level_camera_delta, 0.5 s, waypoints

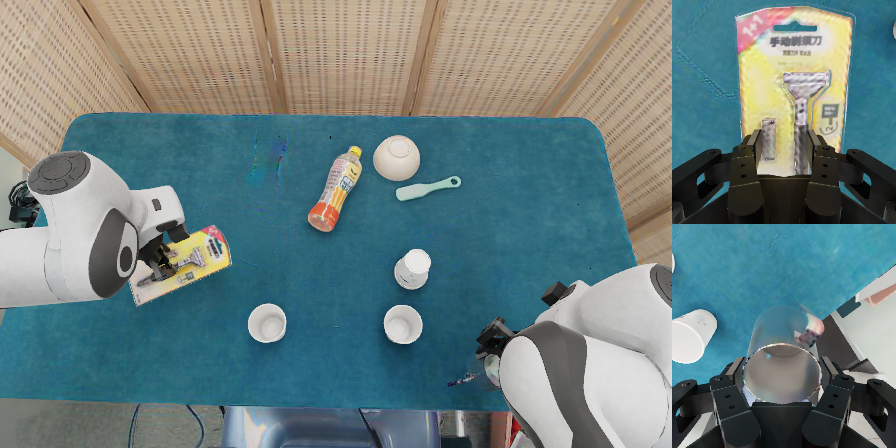R 259 684 36, -18 97 -15, 72 3 -69, 63. L -335 727 236, -3 100 -1, 45 1 -89, 38. Camera 867, -1 92 39, 100 1 0

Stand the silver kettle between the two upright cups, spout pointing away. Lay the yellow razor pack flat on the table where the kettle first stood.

R401482525497578498477 L559447458500562497472
